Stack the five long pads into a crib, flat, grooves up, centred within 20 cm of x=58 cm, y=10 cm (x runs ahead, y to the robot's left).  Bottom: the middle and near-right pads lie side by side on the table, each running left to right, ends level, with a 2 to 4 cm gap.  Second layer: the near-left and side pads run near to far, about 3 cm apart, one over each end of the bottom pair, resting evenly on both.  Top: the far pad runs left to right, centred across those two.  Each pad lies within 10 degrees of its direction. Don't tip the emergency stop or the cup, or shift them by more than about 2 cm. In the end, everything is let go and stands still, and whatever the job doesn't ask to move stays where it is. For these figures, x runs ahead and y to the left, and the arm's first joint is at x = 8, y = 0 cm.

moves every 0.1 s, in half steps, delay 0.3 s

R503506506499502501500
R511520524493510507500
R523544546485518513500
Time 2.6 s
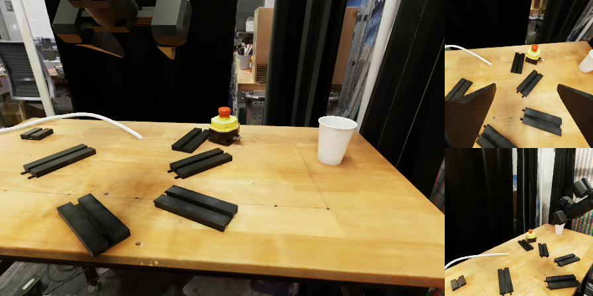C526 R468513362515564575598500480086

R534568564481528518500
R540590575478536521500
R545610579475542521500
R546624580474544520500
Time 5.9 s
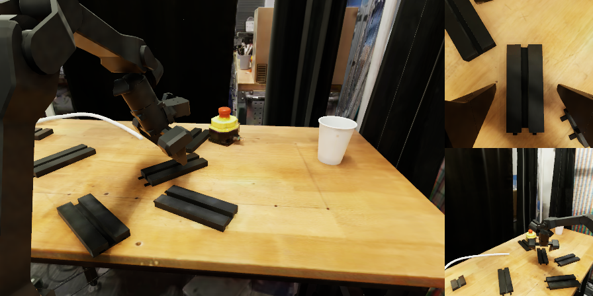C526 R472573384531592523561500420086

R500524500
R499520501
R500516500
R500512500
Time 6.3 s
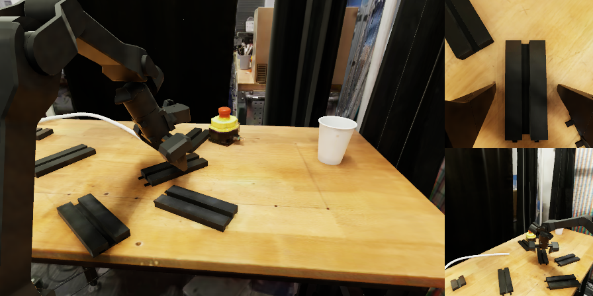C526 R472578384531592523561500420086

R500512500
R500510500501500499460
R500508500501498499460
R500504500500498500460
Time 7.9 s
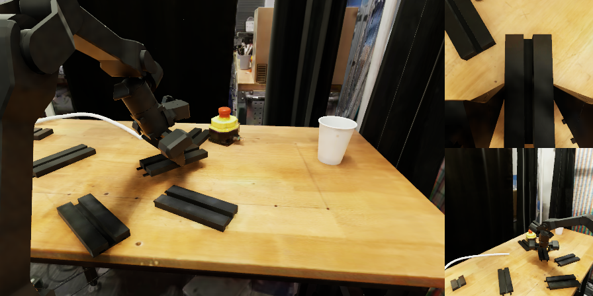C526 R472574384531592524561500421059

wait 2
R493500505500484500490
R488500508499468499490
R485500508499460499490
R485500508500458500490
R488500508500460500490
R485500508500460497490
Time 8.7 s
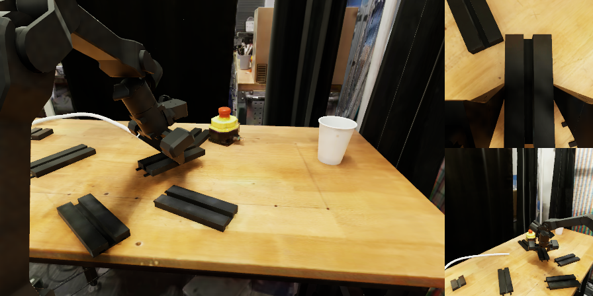C526 R470574385527592529574499433059

R485500508500460497490
R485500508500460497490
R485500508500458500490
R486500506500458500490
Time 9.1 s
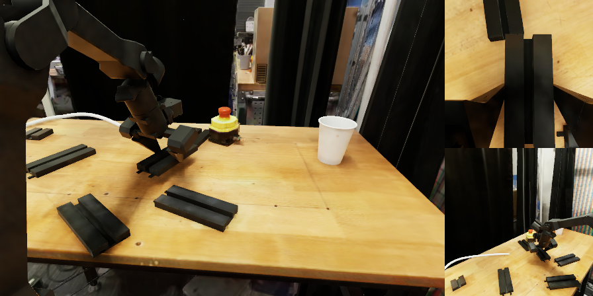C526 R467574387518592535590499456059

R486502506499460499490
R483500506499460499490
R485500508500460497490
R485500508500460500490
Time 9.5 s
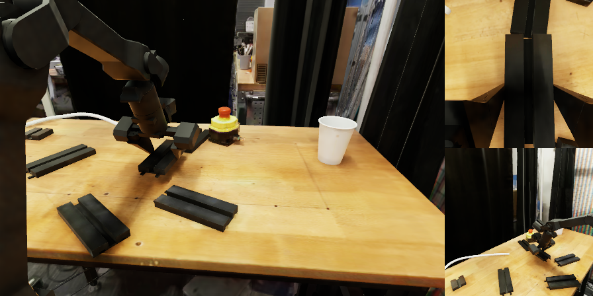C526 R464574388506592539599500483059

R485500508499458499490
R485500508501458499490
R485500508501460499490
R485502508499460499490
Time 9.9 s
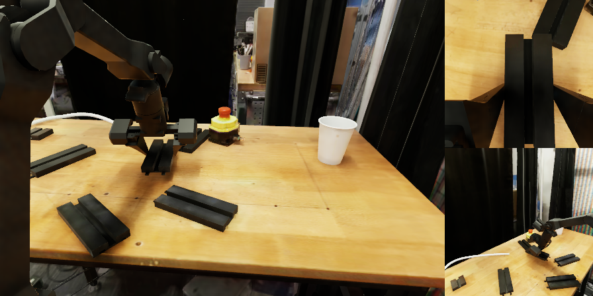C526 R461574390495592539599501511059

R485500508499460499490
R486500506500460500490
R485500505500458500490
R486500506499460499490
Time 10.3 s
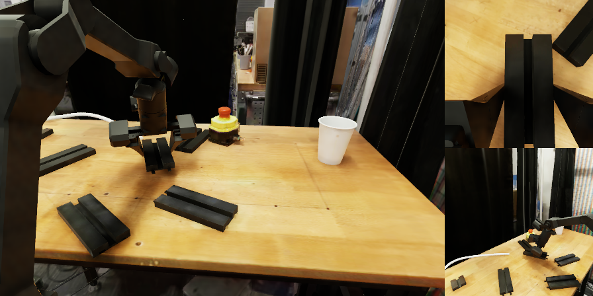C526 R458574391485592536592501538059

R486500506500460497490
R483500506501460499490
R486502506501460499490
R485502508501458499490
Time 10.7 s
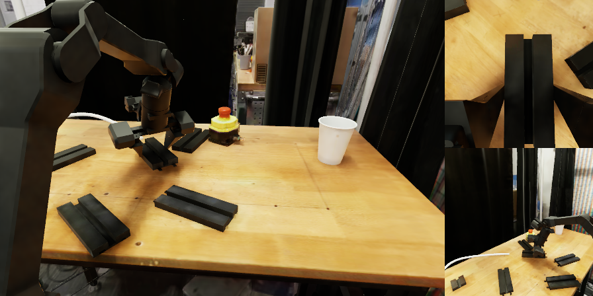C526 R455574392475592530578501562059

R486502506499460499490
R483502506499460499490
R485504505500458500490
R486508506500460500490
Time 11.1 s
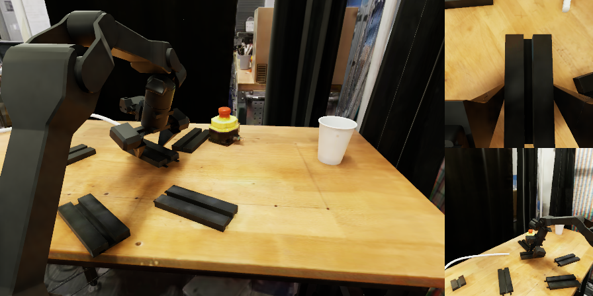C526 R452575394467592523558501582059

R486512506500462500490
R487514505500464497490
R492518503500478500490
R497520503500492500490
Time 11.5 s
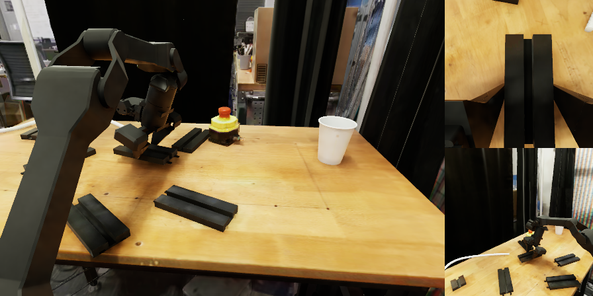C526 R449576395462592513533501594059

R500518500
R501516499
R500510500
R501506501
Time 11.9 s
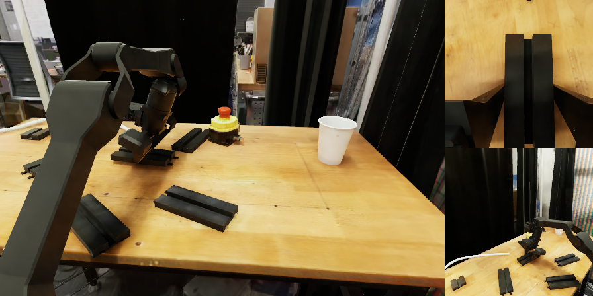C526 R448580395461592509524501597059

R500502500500500500519
R501500499500500500519
R500500500500500500519
hold
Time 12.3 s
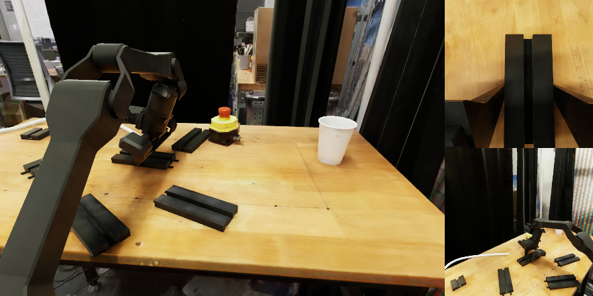C526 R448581395461592509524501597059

R500490500
R499486499
R500480497500500500507
R501478496500500500507
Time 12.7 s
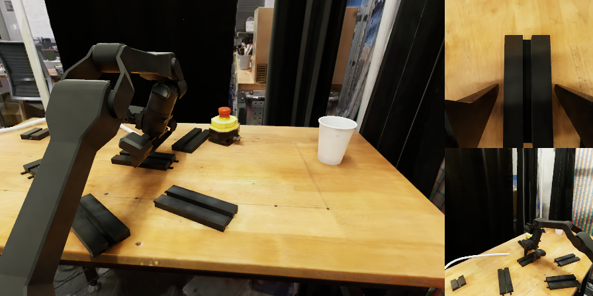C526 R448580395461592509524501597078

R501478493500500500505
R500478492
R499480489
R501480487
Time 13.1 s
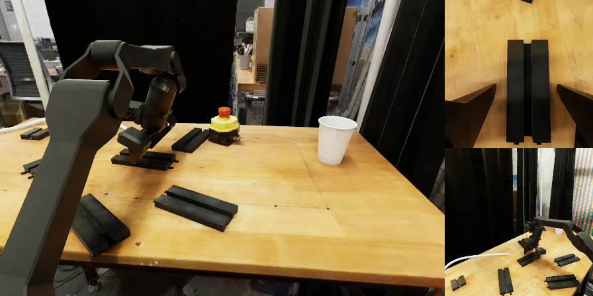C526 R448576395461592509524501597086

R502488491
R500496497
hold
hold
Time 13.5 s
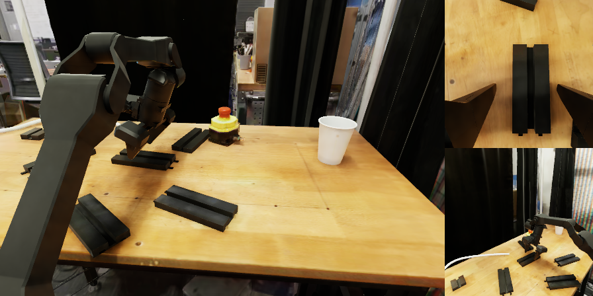C526 R448572393461592509524501597086

hold
R508498497
R528496485500504497500
R557496468498508493500
R580494448497512489500
R592496432497514486500
R598498413495516485500
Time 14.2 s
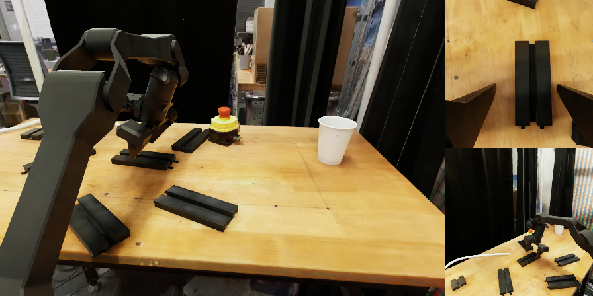C526 R453572390463592510526501596086

R596502401495516485500
R586506391494516486500
R574508389494516486500
R557512393492514488500
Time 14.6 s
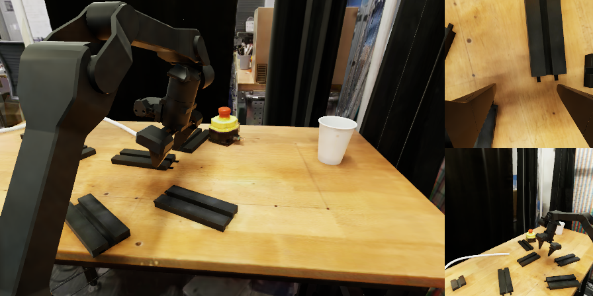C526 R472570374473596510536500593086

R542512406494512489500
R529512426494510492500
R515508454496506496500
R506504481
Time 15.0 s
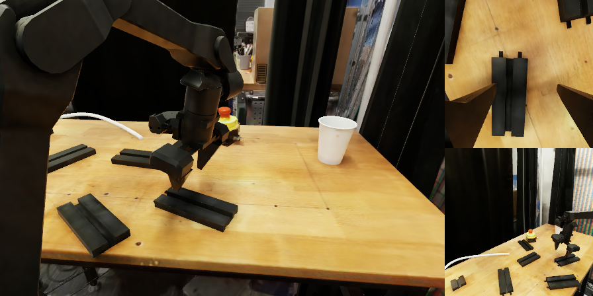C526 R485572353482598509545500589086

hold
hold
hold
hold
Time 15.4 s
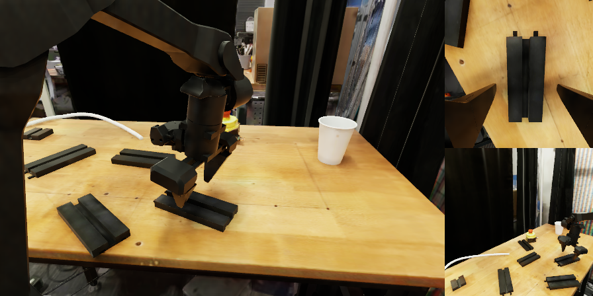C526 R487573347484598508547501588086

hold
R500510500
R501518501
R501524501
R501524501
R500524500
R500524500499498499500
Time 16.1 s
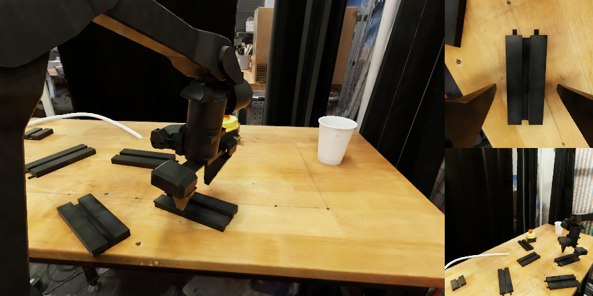C526 R487575347485598508547500588086

R500516500
R500512500
R501508499
R500508500500500500460
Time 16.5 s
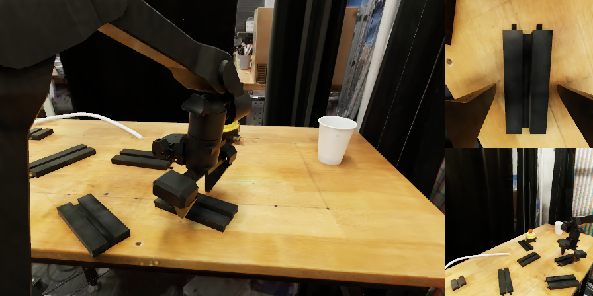C526 R487580347485599507546501589086

R500506500500500500460
R501504501500500500460
R500504500500500500460
R501492499500500500460
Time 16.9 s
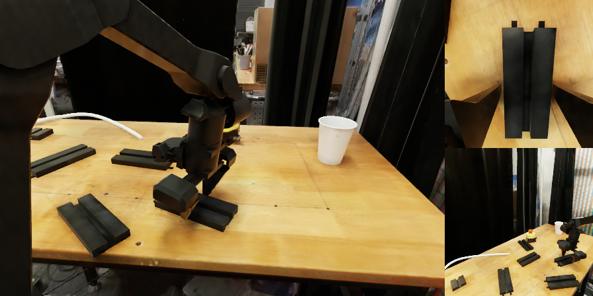C526 R487581347485599507546500589059

R501480499500500500460
R501472501
R500470500
R499470499
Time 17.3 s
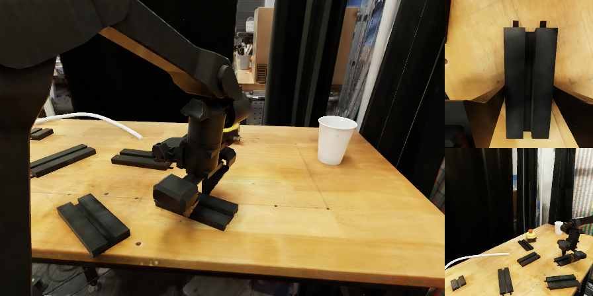C526 R487579348485599508546500589059

R500470500
R501482501
R501494501
hold
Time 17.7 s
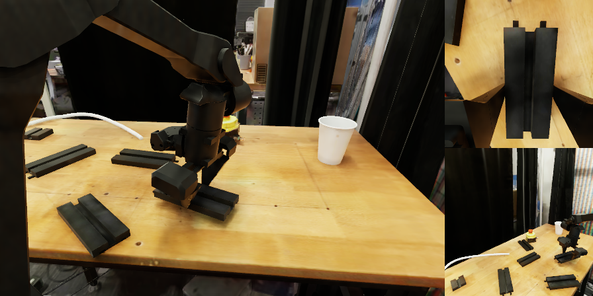C526 R487573347485599507546500589059

hold
R492500509
R468500535500494500490
R434502564500486500490
R400502582501480501490
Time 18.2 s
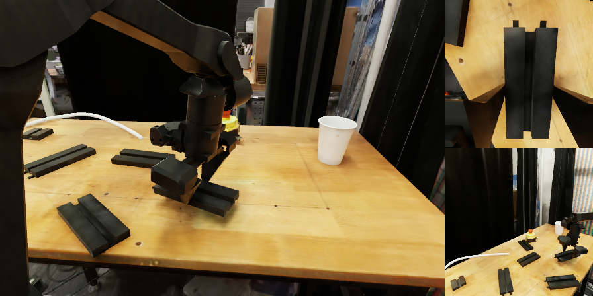C526 R486573348485599507546500589059

R375502586501478501490
R359504580501478501490
R363506564500480500490
R384506544499484501490
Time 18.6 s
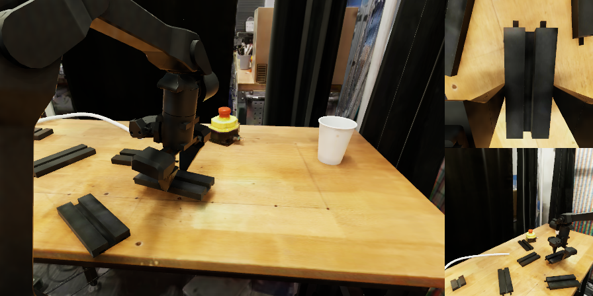C526 R468573362484599506534500594059

R426502525501490501490
R468500509
R494502503
hold
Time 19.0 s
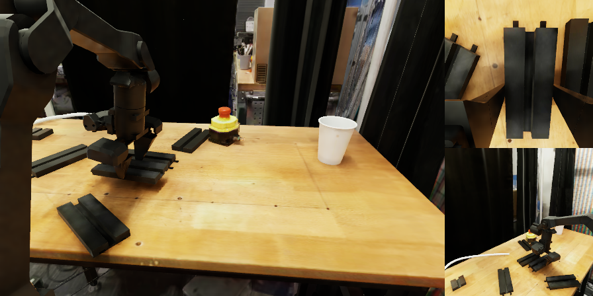C526 R445574372483599504523500597059

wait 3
R501508499
R500520500
R501524501
R500524500
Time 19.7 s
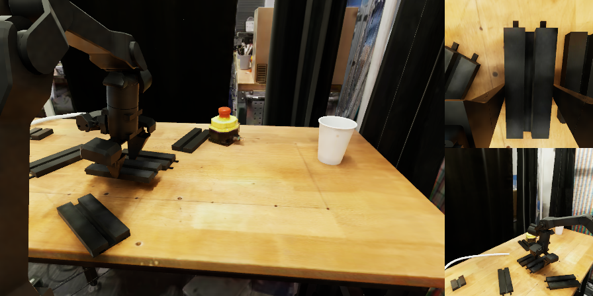C526 R445575372483598504523500597059

R500514500
R501510501
R501508501
R500508500
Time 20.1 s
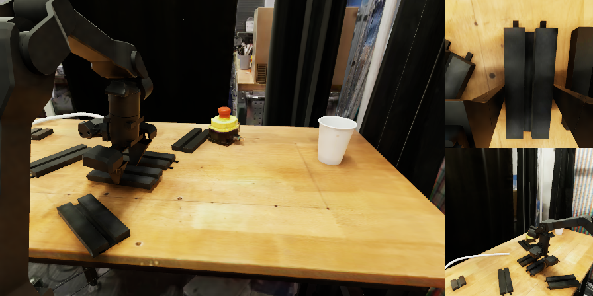C526 R445579372483598504523500597059

R500506500
R500502500500500500519
R500500500500500500519
R500500500500500500519
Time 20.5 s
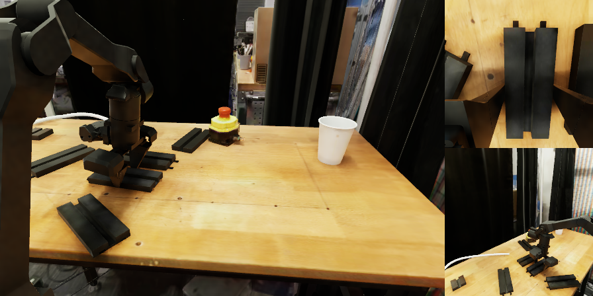C526 R445580372483598504523500597059

hold
R500488500
R500478500
R500472500500500500507
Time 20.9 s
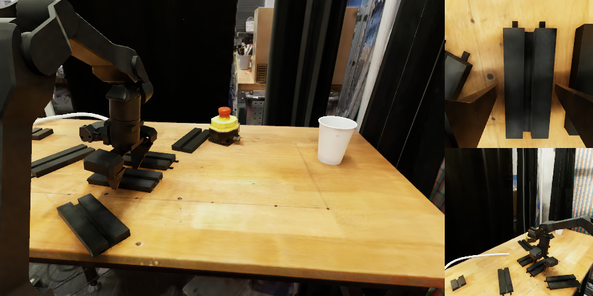C526 R445580372483598504523500597079

R500470500500500500507
R500470500500500500505
R500470500
R500484500
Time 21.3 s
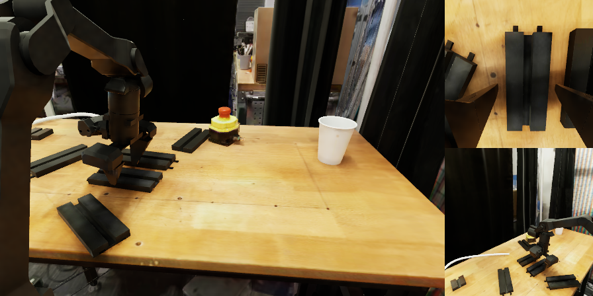C526 R445576372483599504523500597086

R501496499
hold
hold
hold
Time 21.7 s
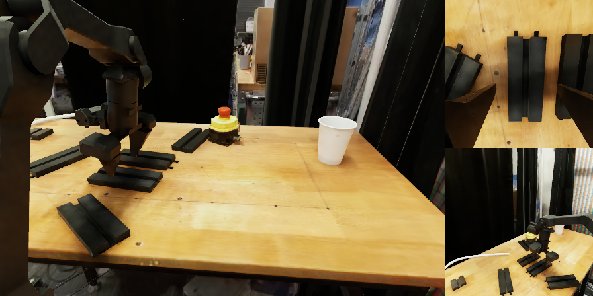C526 R445572372483599504523500597086

hold
R498496493499504499500
R495494473497512497500
R489490447496524496500
R486492420494534495500
R486496406495540493500
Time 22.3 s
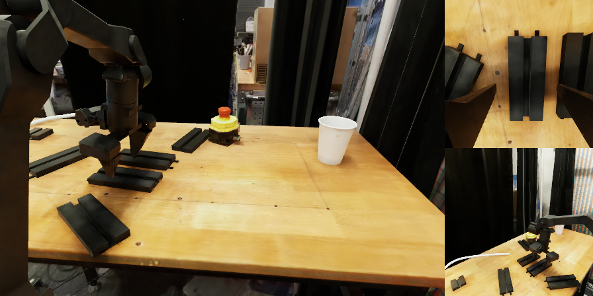C526 R445572370484599503526501597086

R491504397495542493500
R494510400498542493500
R496516410498538493500
R499516426498530496500
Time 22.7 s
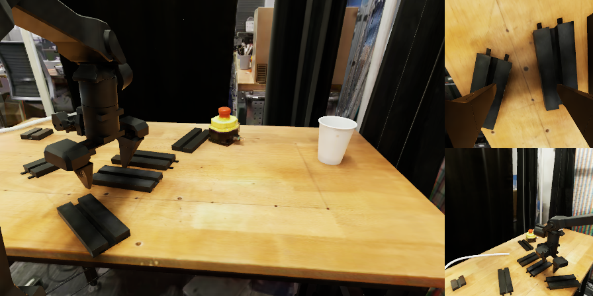C526 R442570352490599503550502587086

R499512453500518497500
R501504482500506500500
hold
hold
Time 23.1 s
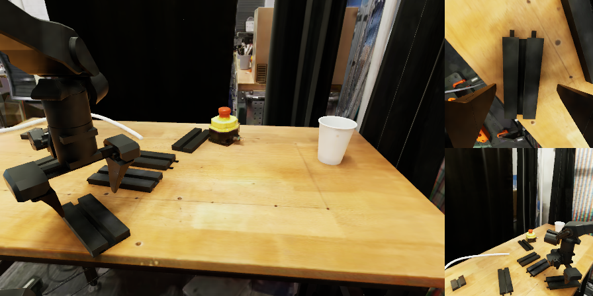C526 R442572337495600504567501574086

hold
hold
hold
R499510501
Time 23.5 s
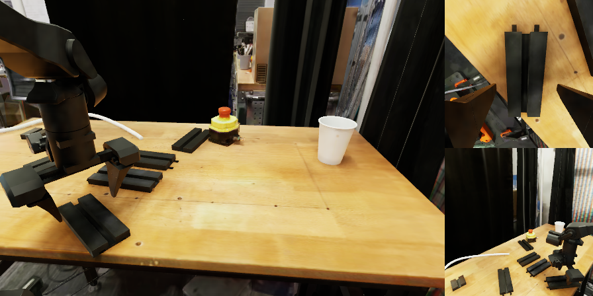C526 R442572337495600504568500574086

R499520501
R500524500
R499524499
R500524500
R500524500
R500514500
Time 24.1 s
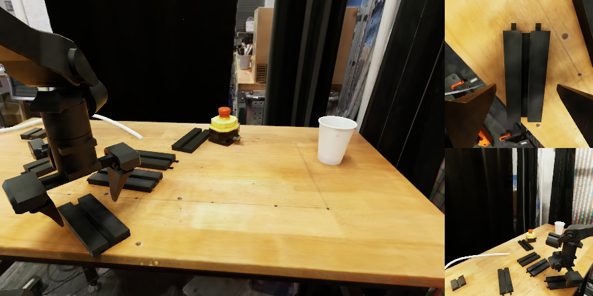C526 R442576337495600504568500574086

R501510499
R501510499
R500508500499500499460
R500506500499500499460
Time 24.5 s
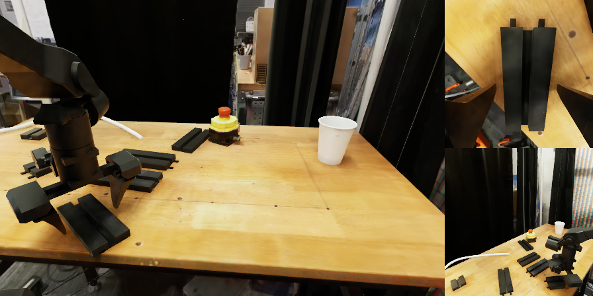C526 R442580337495600504567500574086

R500502500500500500460
R501502499500500500460
R501490499500500500460
R501480499500500500460
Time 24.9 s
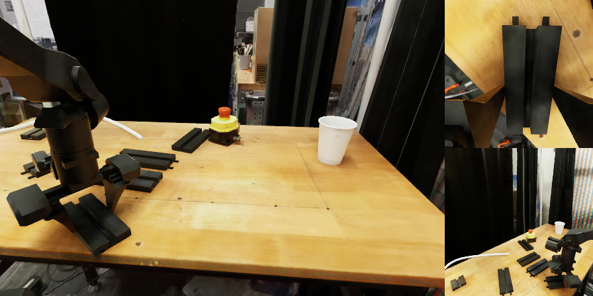C526 R441581337495600504567500574059

R501472501
R501470499
R500468500
R500472500
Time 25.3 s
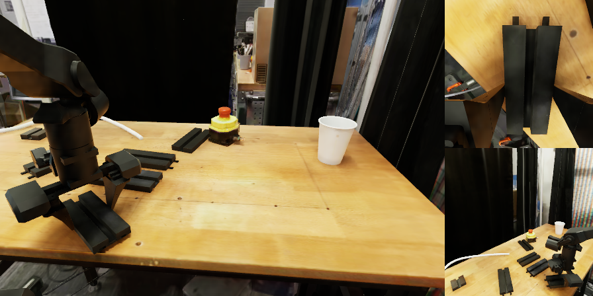C526 R442578336495600504568501574059

R500482500
R500494500
hold
hold
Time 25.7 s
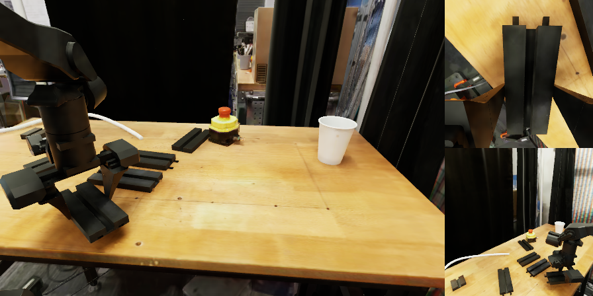C526 R442573337495600504568500574059

R499496507500504500490
R504490525500516500490
R511484550500532500490
R519480571500546500490
R524480587501556501490
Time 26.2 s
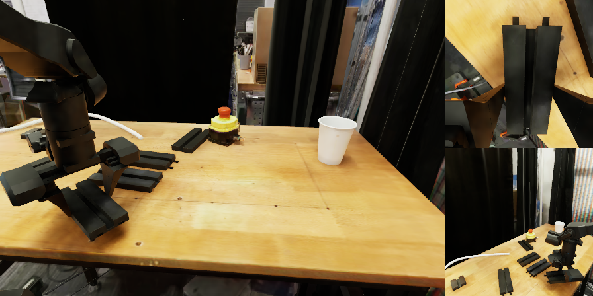C526 R442572338495600504570501571059

R528482596501562501490
R534488602501568501490
R540494602501570501490
R544502594501568501490
